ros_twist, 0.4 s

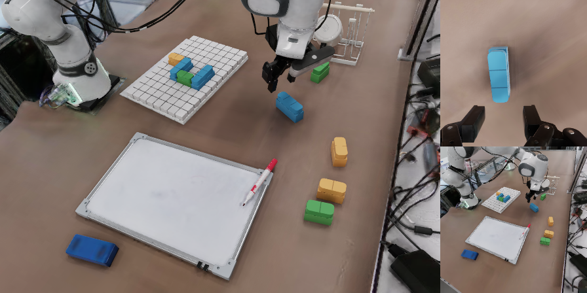R 661 132 103, -18 12 -98, -57 -82 0, 48. Camera 878 -592 740, -35 54 -77, 90 42 -11

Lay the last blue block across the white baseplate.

twist: {linear: {x: 0.014, y: -0.024, z: -0.051}, angular: {x: 0.00, y: 0.01, z: 0.07}}
gripper: {position: 0.048}
